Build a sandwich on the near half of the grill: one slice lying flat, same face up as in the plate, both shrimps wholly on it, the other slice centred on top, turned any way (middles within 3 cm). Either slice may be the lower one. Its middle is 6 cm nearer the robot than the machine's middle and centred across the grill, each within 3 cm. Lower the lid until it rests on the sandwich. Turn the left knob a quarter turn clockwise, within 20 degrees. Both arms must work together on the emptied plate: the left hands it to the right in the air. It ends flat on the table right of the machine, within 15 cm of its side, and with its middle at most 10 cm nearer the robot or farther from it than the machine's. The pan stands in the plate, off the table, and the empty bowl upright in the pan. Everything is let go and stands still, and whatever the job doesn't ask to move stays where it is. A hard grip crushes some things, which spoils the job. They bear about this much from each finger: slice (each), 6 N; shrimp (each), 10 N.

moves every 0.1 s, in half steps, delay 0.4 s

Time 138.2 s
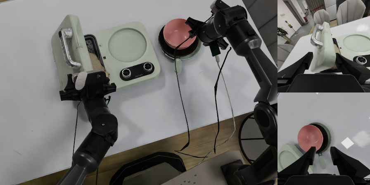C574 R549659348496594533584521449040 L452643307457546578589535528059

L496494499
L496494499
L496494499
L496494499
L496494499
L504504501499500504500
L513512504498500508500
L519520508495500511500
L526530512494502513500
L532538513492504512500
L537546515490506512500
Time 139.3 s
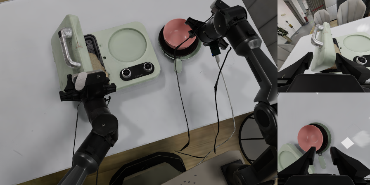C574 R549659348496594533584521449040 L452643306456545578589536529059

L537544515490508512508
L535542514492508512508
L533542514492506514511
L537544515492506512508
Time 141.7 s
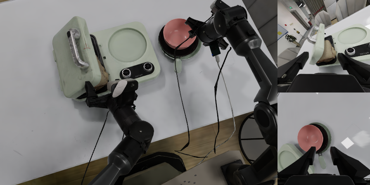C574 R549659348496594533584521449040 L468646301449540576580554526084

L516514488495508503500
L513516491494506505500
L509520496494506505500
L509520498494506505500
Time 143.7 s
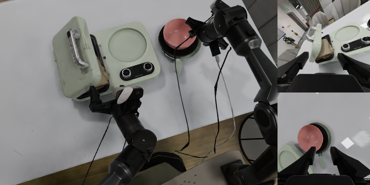C574 R549659348496594533584521449040 L471646298452542577581555520084

hold
hold
hold
hold
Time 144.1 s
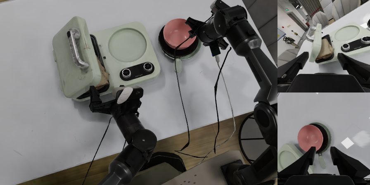C574 R549659348496594533584521449040 L471646298452542577581555520084

hold
hold
hold
hold
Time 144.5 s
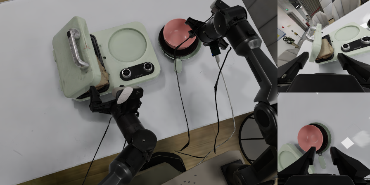C574 R549659348496594533584521449040 L471646298452542577581555520084

done
